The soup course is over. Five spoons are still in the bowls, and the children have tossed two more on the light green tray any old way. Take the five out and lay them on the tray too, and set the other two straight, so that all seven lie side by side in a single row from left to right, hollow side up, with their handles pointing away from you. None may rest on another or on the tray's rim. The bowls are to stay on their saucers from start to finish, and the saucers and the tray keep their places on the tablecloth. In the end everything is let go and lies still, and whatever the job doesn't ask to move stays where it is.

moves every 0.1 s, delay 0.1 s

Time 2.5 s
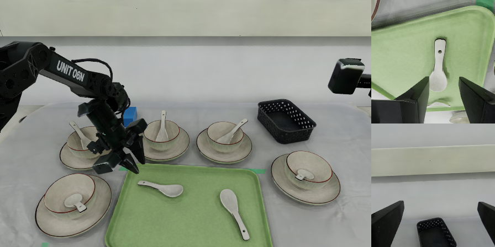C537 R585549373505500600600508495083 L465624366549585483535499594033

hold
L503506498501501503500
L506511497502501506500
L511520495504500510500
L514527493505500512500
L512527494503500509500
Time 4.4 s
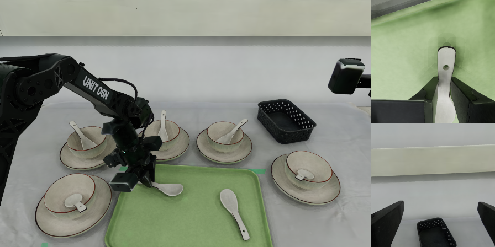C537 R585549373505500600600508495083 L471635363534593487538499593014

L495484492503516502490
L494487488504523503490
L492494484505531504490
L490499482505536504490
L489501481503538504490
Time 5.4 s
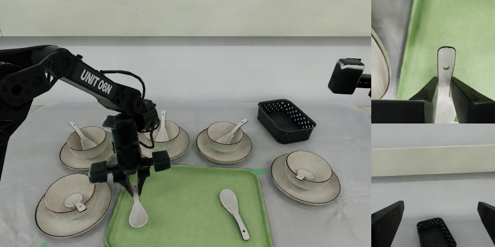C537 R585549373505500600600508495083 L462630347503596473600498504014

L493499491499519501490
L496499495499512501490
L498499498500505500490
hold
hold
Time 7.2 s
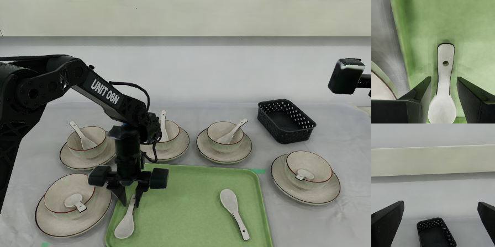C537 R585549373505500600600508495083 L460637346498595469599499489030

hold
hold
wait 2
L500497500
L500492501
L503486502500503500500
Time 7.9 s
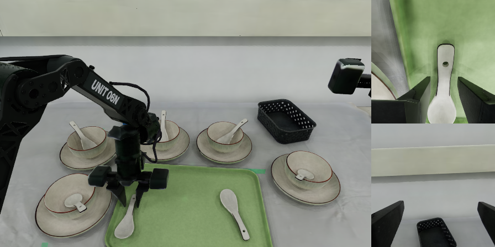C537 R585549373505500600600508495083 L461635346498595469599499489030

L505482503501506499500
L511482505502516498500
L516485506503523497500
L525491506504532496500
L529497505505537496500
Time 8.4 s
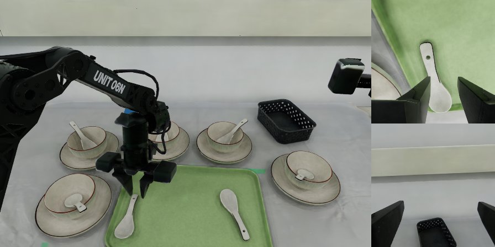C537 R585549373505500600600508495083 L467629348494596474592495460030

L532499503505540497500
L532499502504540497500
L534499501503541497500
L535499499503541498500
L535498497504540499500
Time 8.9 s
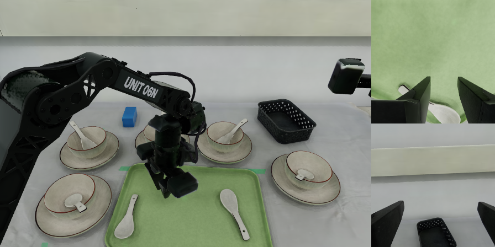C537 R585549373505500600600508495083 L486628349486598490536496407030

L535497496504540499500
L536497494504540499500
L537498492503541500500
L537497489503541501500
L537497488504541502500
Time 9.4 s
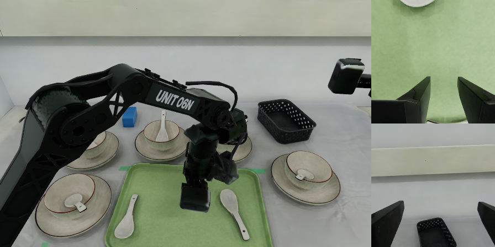C537 R585549373505500600600508495083 L504627345485599506467500406030

L537497486504540502500
L537497484504540503500
L537496481504540503500
L536496480504540504500
L532496481504536504500
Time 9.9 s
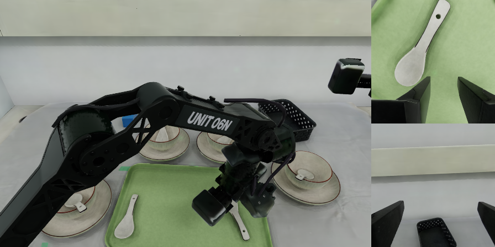C537 R585549373505500600600508495083 L522626336490597521414502450030

L528496482504531503500
L518498487503521503500
L512499492502513502500
L505500496501506501500
hold
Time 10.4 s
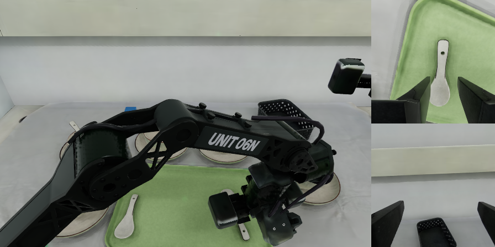C537 R585549373505500600600508495083 L528625331494596526403500476030

hold
hold
hold
L499505502
L499510503
L499519507
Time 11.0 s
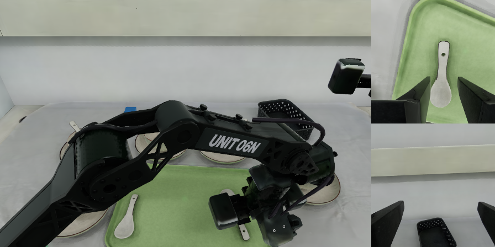C537 R585549373505500600600508495083 L528626331494596526403500476030

L498527509500501501500
L498526508
L499521506
L500513504
L499508502
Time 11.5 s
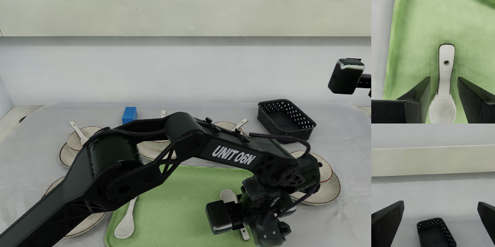C537 R585549373505500600600508495083 L527637335493596526403499477030

L500504501500500500469
L500502500500500500469
L500500501500500500481
L500500500500500500486
L500500501500500500486
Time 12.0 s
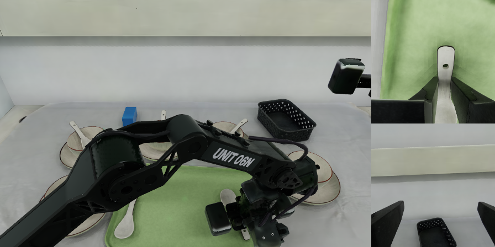C537 R585549373505500600600508495083 L527638335493596526403499477014

L500500500500500500486
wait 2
L500496500
L500491500
L497484502500495499490
L493480504499491498490
L487482508498482496490
L481487511497475495490
L476494512497467494490
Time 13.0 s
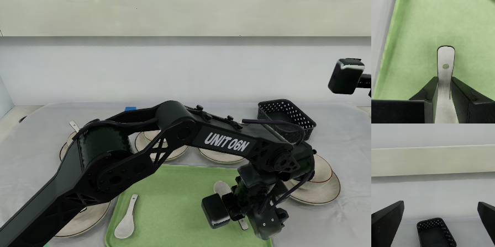C537 R585549373505500600600508495083 L522630338491597523410502456014

L473499513497462494490
L472501512496460494490
L472501511496460494490
L472501509497461495490
L471501509497460496490
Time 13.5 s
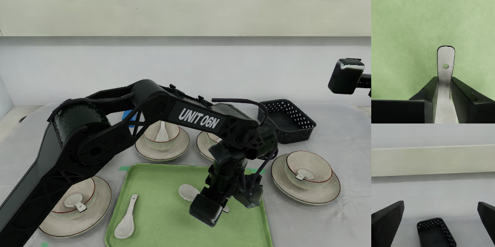C537 R585549373505500600600508495083 L507630344488599510465505406014

L472501507497460496490
L472500506497460496490
L472500505497460498490
L472500504497460498490
L473501502497461499490
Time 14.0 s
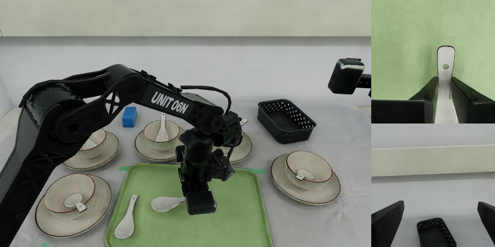C537 R585549373505500600600508495083 L495630347488599498528502404014

L473500500497461499490
L473500500497460499490
L473500499497460500490
L475500498496460500490
L475499497496460501490
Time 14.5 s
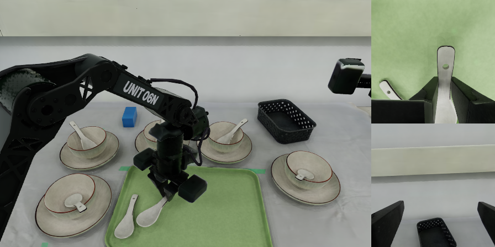C537 R585549373505500600600508495083 L481630347493599487583499444014

L479499496496465501490
L481500497497470501490
L487500497498480501490
L492499498499486501490
L497499499499494500490
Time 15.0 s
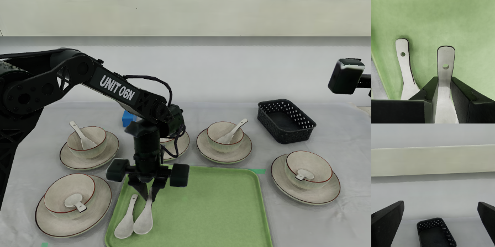C537 R585549373505500600600508495083 L473630345498598480599500487014

hold
hold
hold
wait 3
L501505500499500501507
L501509499
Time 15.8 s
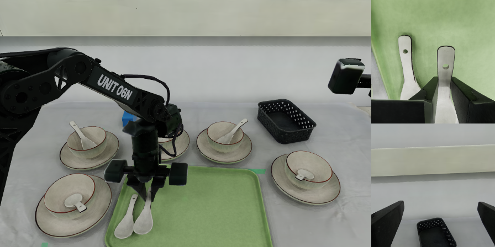C537 R585549373505500600600508495083 L473630345499598480599499489014

L501514499498500501500
L500517498
L501515500499500500517
L500511500500500500517
L500505500500501500512
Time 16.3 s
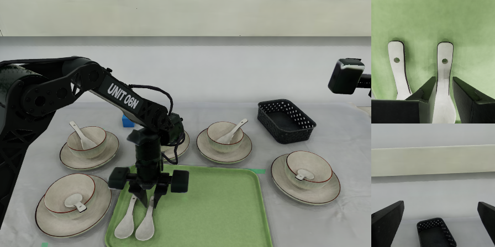C537 R585549373505500600600508495083 L473637345498597478599500488029

hold
hold
hold
L500496501
L500492501
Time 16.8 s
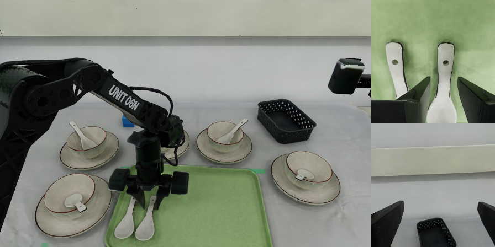C537 R585549373505500600600508495083 L473637345498597478599500488030

L499485507502498500500
L496479512503497501500
L489477526507493502500
L482478536511490503500
L473481547515486503500
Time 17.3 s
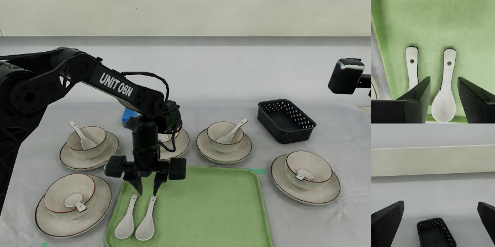C537 R585549373505500600600508495083 L469628354496599485600503497030

L468484553517483504500
L463483553517482505500
L461481551517482505500
L458479546517482505500
L456477544517481505500
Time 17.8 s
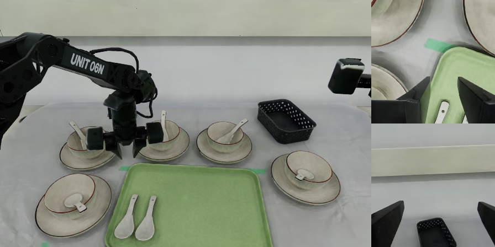C537 R585549373505500600600508495083 L450619379488599512596508527030

L452478541516481506500
L450478539516481506500
L448481536515481506500
L446485535515480506500
L450489529513482506500
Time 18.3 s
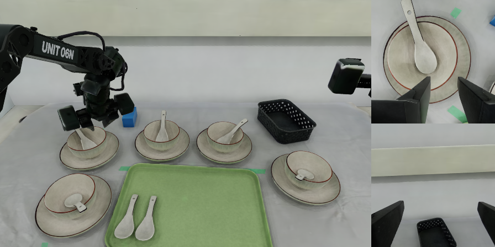C537 R585549373505500600600508495083 L425610398470590531580506559030

L454492524511484505500
L469495516508489503500
L479497510505492502500
L491499504502497501500
L497499501
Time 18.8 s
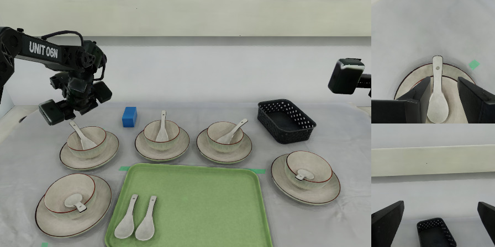C537 R585549373505500600600508495083 L410607405459584536568502573030

hold
hold
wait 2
L497505501
L494510503
L490517506
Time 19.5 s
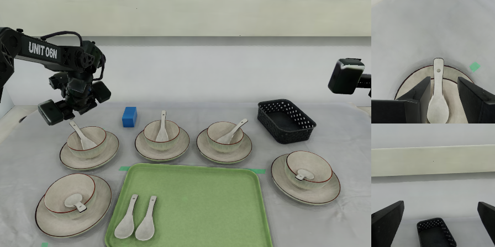C537 R585549373505500600600508495083 L409610406459584536568502573030

L487523508501500500500
L488522508
L490519508
L495511506
L497506504
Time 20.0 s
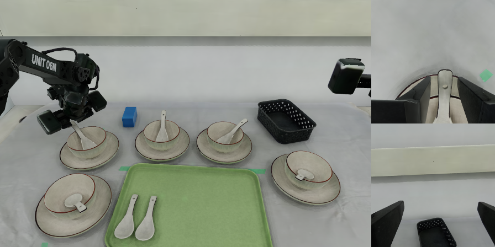C537 R585549373505500600600508495083 L404618409459584536568502573030

L499501502500500500469
L500501501500500500469
L500500501500500500481
L500500500500500500484
L500500500500500500484
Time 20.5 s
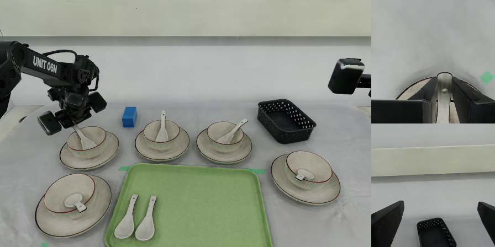C537 R585549373505500600600508495083 L404619409459584536568502573016

L500500500500500500484
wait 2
L500495500
L500490500
L501477500
L501466500
L510462496500503499490
L519463493499505498490
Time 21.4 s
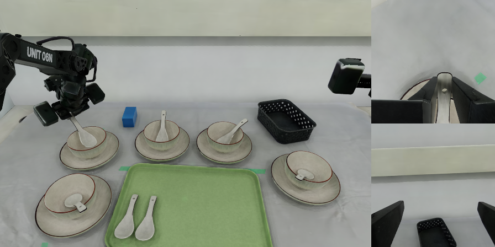C537 R585549373505500600600508495083 L405607409460584537569502572016

L536473487497510497490
L547481482496513496490
L555493477494515496490
L558499474493516495490
L557509472492516495490
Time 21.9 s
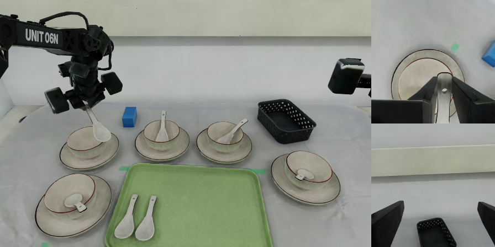C537 R585549373505500600600508495083 L431600399476590536585501553016

L556516473492516496490
L554524472492516497490
L554526471491516497490
L551528467490516497490
L549527465490516497490
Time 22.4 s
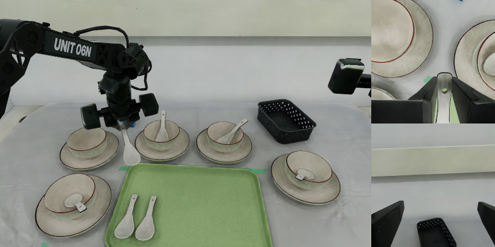C537 R585549373505500600600508495083 L456610386489595528595502530016

L546528461490516498490
L545527458490516498490
L541526454490516498490
L539526452489516498490
L532522455490514499490
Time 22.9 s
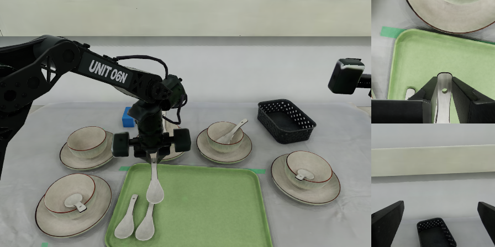C537 R585549373505500600600508495083 L479624362499599510600501500016

L526519458492512499490
L516513470494508500490
L510509480496506500490
L505503492498503500490
L502501498
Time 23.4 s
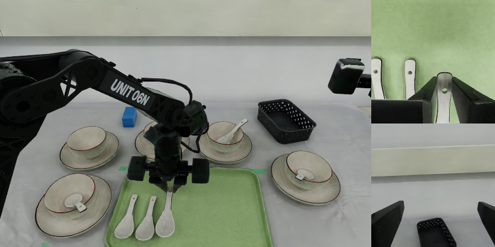C537 R585549373505500600600508495083 L485629351500600502599501488016

hold
hold
hold
L500504501501499499507
L500509500
L500515500501500500500
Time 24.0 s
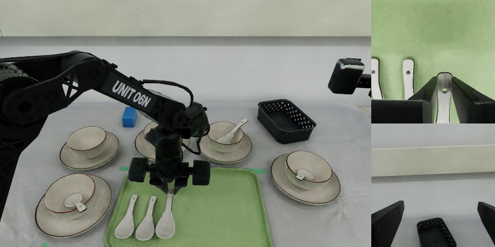C537 R585549373505500600600508495083 L486631351500600503599500489016

L501518500501500500500
L501516500501500500516
L500511501501499500516
L500505501500499500511
L500502500
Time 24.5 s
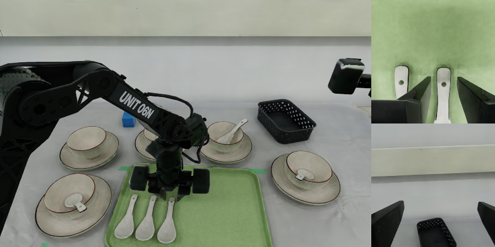C537 R585549373505500600600508495083 L486637351500600504599500489030

hold
hold
hold
L500496499
L500492499
L494485501499499500500
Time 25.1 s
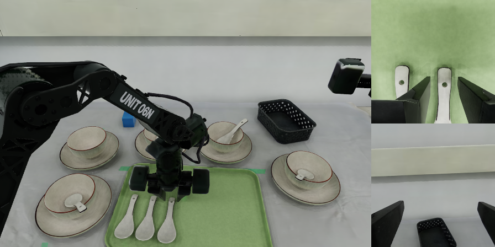C537 R585549373505500600600508495083 L485635351500600504599500490030

L489479502498498500500
L475476501494493500500
L463477500490489500500
L450479498486485499500
L442481495483483498500
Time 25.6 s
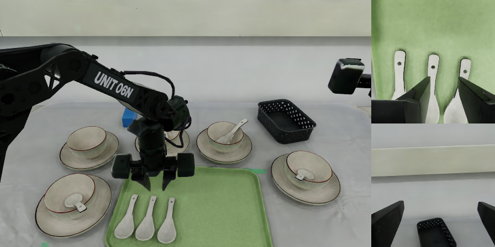C537 R585549373505500600600508495083 L471625351501600491600500504030

L441479489482480497500
L443477484482478496500
L447477479481476493500
L449477477480474491500
L458480479482476491500
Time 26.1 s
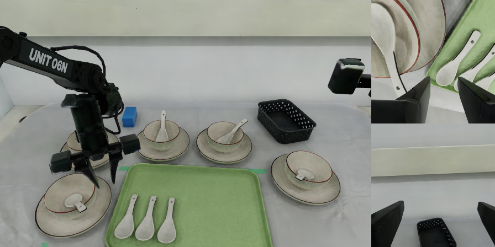C537 R585549373505500600600508495083 L441613342524589462588497548030

L466484482484477491500
L478490488489484493500
L486494493493489495500
L495497496496496498500
L499499499
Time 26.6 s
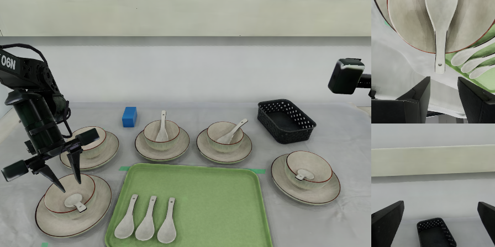C537 R585549373505500600600508495083 L433609337540581456575498566030

hold
hold
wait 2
L502504497
L504508496
L508517491
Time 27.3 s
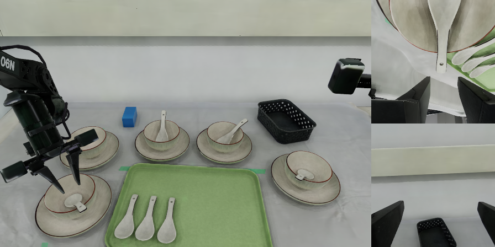C537 R585549373505500600600508495083 L434611336540580456576498565030

L511523488
L511523487
L509519490
L506512493
L503507496
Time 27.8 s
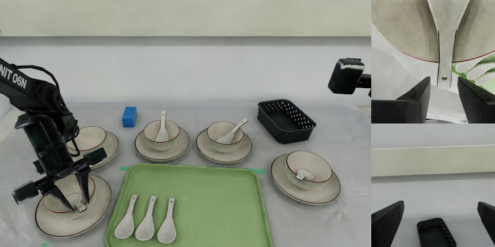C537 R585549373505500600600508495083 L438620331540581456576498565030

L501503498500501499469
L500502499500501500469
L500500499500500500481
L500500499500500500484
L500500500500500500484
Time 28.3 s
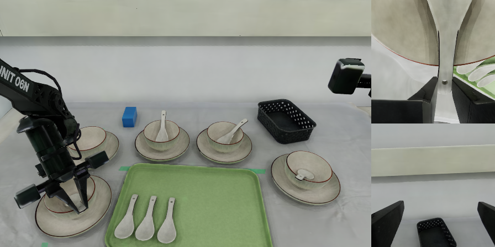C537 R585549373505500600600508495083 L439620331540581456576497565016

L500500500500500500484
hold
L500495500
L500490500
L500479501
L500471501
L501468501502504499490
L503469501504509498490
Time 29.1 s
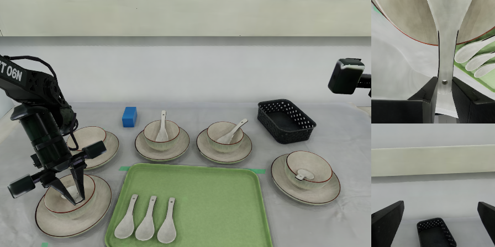C537 R585549373505500600600508495083 L439608331539581456578496562016

L505479503509518496490
L507488505512524494490
L509498507514531493490
L511504510516535492490
L511505509515537492490
